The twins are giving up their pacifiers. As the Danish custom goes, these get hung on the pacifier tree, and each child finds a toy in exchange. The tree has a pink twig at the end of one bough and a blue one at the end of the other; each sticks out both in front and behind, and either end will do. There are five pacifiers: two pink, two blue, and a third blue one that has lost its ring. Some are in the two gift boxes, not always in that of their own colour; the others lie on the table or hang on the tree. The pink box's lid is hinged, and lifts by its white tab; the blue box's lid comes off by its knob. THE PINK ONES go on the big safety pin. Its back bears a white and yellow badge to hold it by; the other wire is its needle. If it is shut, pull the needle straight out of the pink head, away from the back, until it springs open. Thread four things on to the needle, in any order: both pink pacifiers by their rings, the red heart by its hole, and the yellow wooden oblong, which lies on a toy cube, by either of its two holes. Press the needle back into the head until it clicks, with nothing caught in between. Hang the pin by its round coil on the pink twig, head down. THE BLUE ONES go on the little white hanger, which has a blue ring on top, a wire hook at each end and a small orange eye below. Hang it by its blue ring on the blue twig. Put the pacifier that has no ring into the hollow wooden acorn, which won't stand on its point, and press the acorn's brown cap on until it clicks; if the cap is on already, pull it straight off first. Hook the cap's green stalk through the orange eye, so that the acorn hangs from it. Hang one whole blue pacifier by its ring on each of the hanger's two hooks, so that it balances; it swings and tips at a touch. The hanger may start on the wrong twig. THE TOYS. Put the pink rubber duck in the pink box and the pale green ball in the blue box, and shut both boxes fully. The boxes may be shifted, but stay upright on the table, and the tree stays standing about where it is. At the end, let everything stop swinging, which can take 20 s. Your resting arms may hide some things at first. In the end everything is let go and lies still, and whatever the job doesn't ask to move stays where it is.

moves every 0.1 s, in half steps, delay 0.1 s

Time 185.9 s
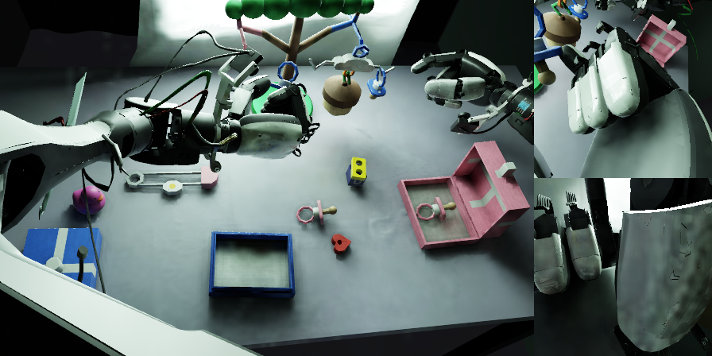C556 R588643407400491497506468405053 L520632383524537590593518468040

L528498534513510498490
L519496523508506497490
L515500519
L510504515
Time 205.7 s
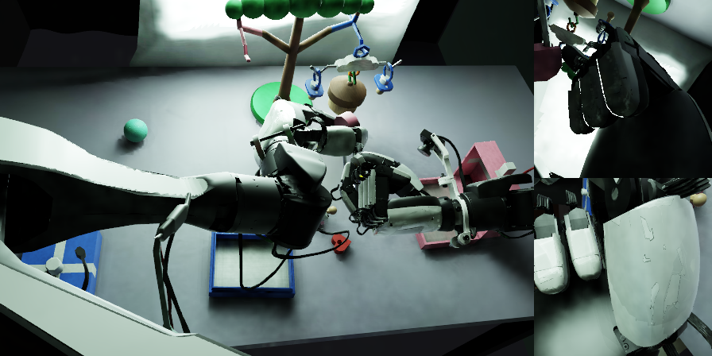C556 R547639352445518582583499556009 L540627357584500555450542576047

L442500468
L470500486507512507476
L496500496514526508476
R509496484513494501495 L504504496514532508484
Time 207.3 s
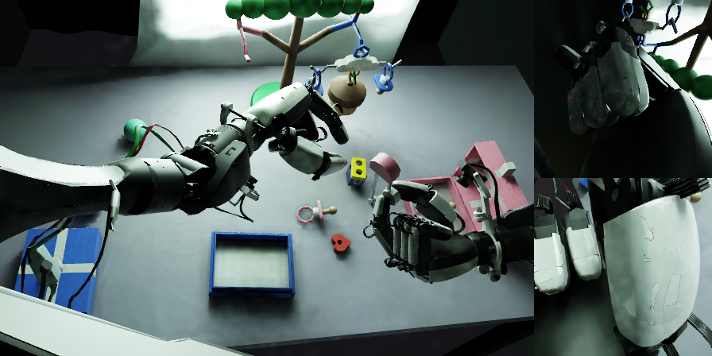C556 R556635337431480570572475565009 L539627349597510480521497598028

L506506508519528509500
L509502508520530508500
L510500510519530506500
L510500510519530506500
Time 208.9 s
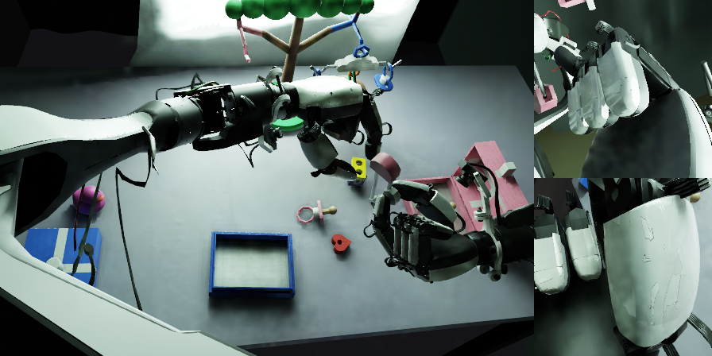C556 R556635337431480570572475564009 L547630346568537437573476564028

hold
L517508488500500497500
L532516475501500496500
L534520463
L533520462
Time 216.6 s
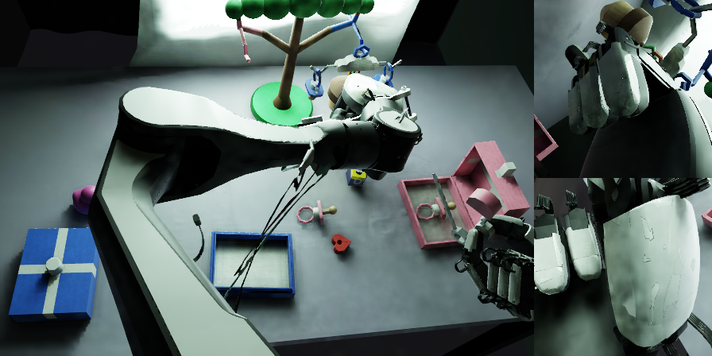C556 R588634325431480570572475564009 L557655372534594498510498599058

L511558494
L510548495
L507526498497502500460
L504510498497502500460
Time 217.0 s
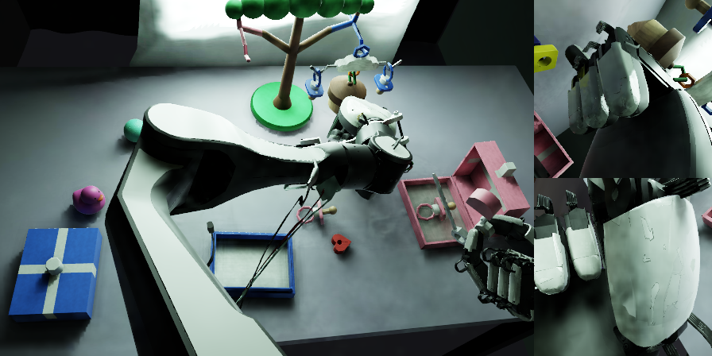C556 R588634325431480570572475564009 L558666371534594497510500599054

L501500501500502500460
L501500501500500500462
L501500501500500500462
L500498500500500500462
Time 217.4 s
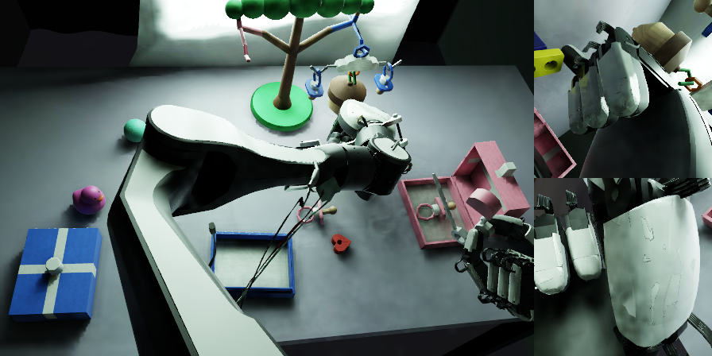C556 R588634325431480570572475564009 L558667371534594496511500599043

L496470499
L490440499497500497490
L492442503
L480438506500498489490
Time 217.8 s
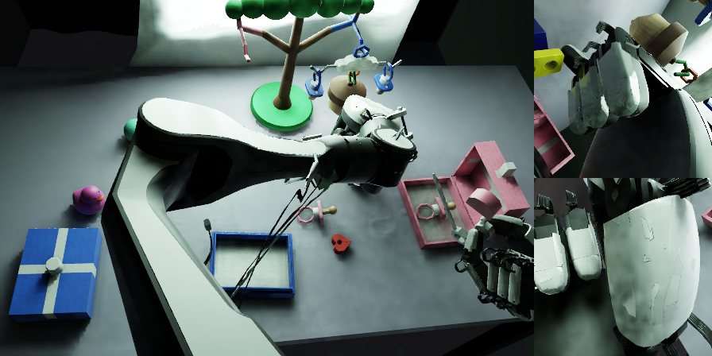C556 R588634325431480570572475564009 L559661370535593493512502599043

L474434498492496482490
L466426498489496479490
L472444507497498486490
L468446505497498486490
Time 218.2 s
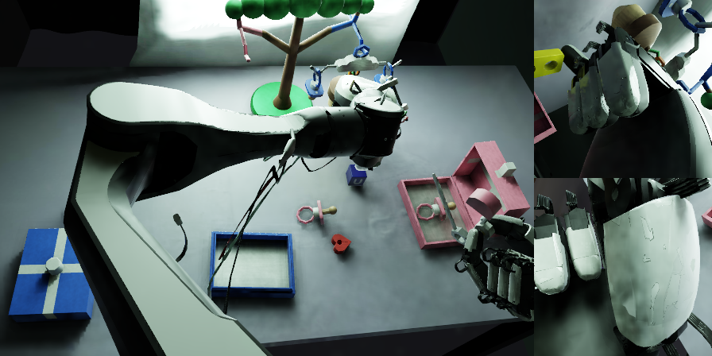C556 R588634325431480570572475564009 L555649369545589489511507599043

L466442496491496481490
L466428493491496478490
L468448505497496486490
R471500511 L465452503497496486490
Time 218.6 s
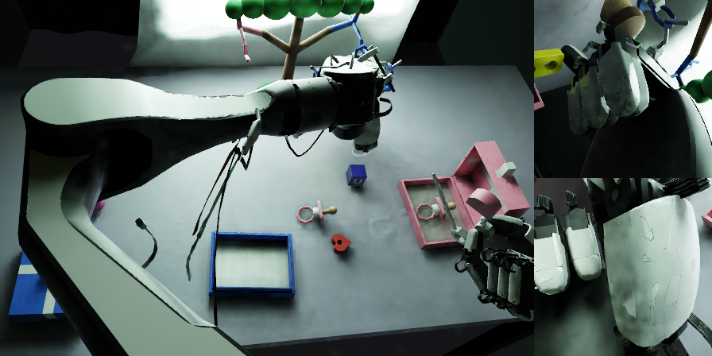C556 R588634325431480570572475564009 L551638368556581484511512599043

R444500522 L461444492491498483490
R429494529 L460430493491498478490
R453490519 L465450506498494485490
R450490519 L456458503497494486490
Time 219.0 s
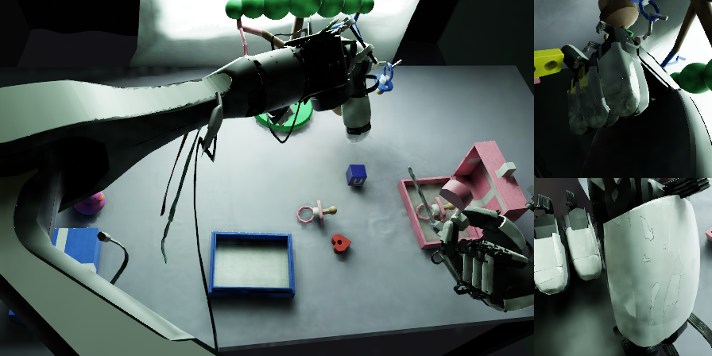C556 R579636329431482570573475564009 L546628366565573479513517598043

R439496522 L453452489489496482490
R427494528 L447440489489494476490
R450492519 L458460502497494486490
R450492516 L459476500497494489490
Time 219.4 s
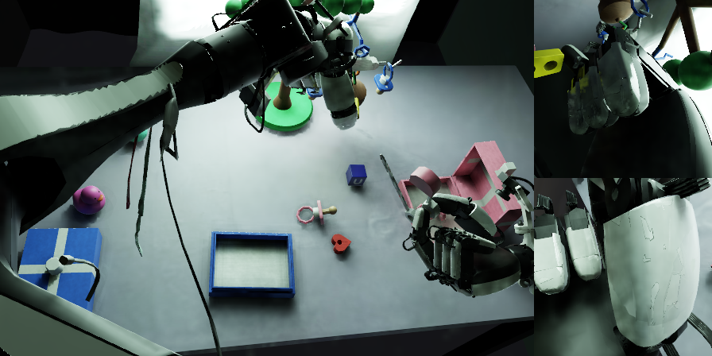C556 R570635333432482571573474564009 L539619363573563475514522597043

R445496518 L464480489495496487490
R444494519 L467478488495496487490
R452494516 L469482493495496490490
R464496510 L474486495497496492490
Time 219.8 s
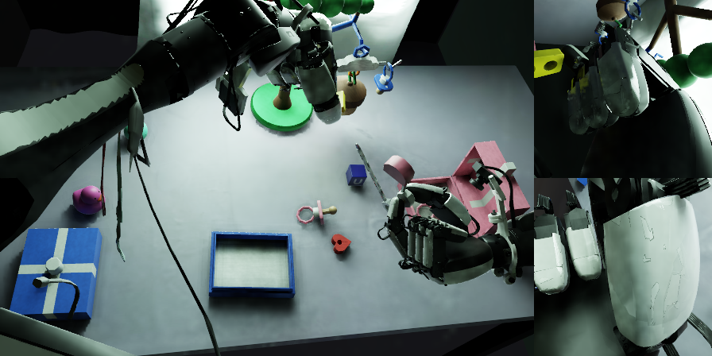C556 R561635337432481571573474564009 L533616361578557473514525596043

R479496505 L490500496
R490496502 L501510496
R494498500 L510514493
L511514491
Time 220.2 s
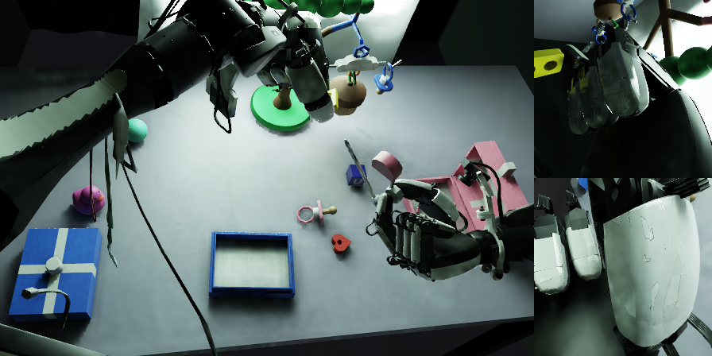C556 R558635338432481570573474564009 L531616361580554475513525596043

L511512491
L512512492
L512512492
L508508494
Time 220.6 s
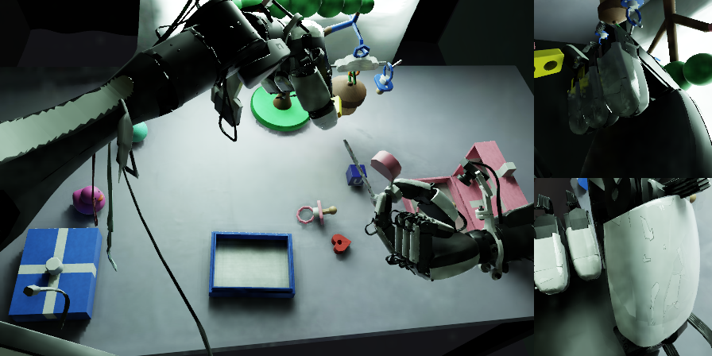C556 R557635338432480570573474564009 L533618360580554475513525596043

L504504496
hold
hold
L504506496491496497490
L505514494484492496490
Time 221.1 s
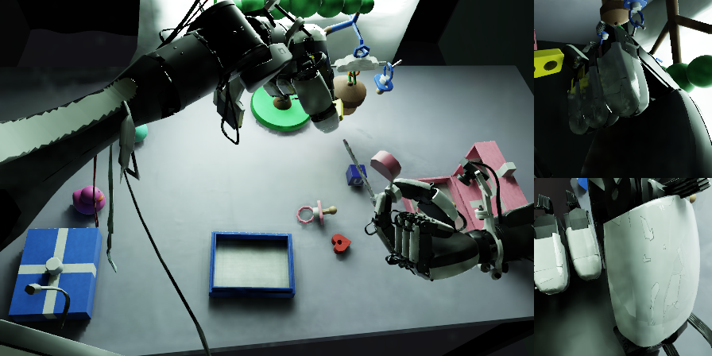C556 R557635338432480570573474564009 L534619359581554474513526596043

L521532487490496499490
L531544485
L529536481
L526524481
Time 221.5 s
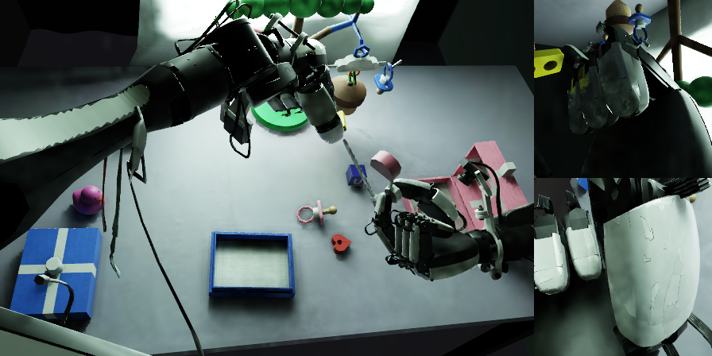C556 R557635338432480570573474564009 L537624358582552475509531595043

L519520488
L519524488
L521524487
L519520485
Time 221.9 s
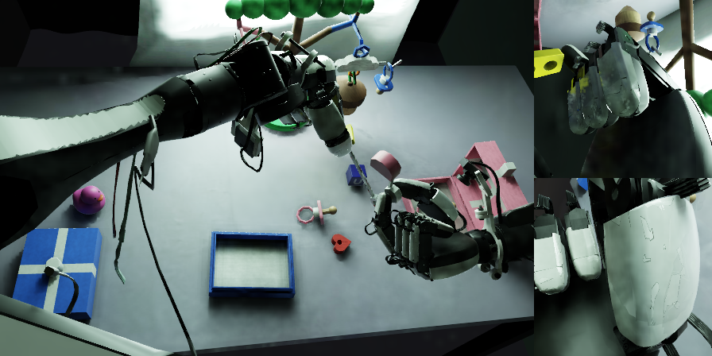C556 R557635338432480570573474564009 L540629356582551475510531595043

L512512490
L510510493
L511512494
L511514491
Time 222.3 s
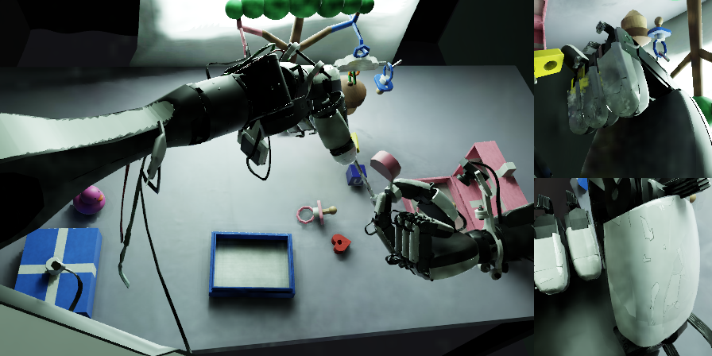C556 R557635338432480570573474564009 L542631355582551474510531595043

L511514491
L511512491
L510508493
L507504496
